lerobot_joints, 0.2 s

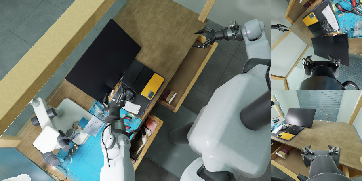R joints 82 -74 -86 116 5 -29 -78, 292 -453 85, 75 31 -58, 37 -93 -1, 89. L joints 101 28 -46 -125 60 5 -6, 470 103 238, 55 -71 -45, 53 71 -47, 89. Camera 248 258 1059, 16 -24 -96, -83 -55 0
{"right_j1.pos": 82.4, "right_j2.pos": -74.3, "right_j3.pos": -85.8, "right_j4.pos": 115.5, "right_j5.pos": 4.9, "right_j6.pos": -28.9, "right_j7.pos": -77.8, "right_grip.pos": 100, "left_j1.pos": 100.6, "left_j2.pos": 27.9, "left_j3.pos": -46.5, "left_j4.pos": -124.9, "left_j5.pos": 59.9, "left_j6.pos": 5.0, "left_j7.pos": -6.2, "left_grip.pos": 100}

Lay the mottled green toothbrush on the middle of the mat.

{"right_j1.pos": 82.4, "right_j2.pos": -74.3, "right_j3.pos": -85.8, "right_j4.pos": 115.5, "right_j5.pos": 4.9, "right_j6.pos": -28.9, "right_j7.pos": -77.8, "right_grip.pos": 100, "left_j1.pos": 98.8, "left_j2.pos": 40.0, "left_j3.pos": -43.3, "left_j4.pos": -123.4, "left_j5.pos": 70.6, "left_j6.pos": 1.4, "left_j7.pos": -10.6, "left_grip.pos": 100}
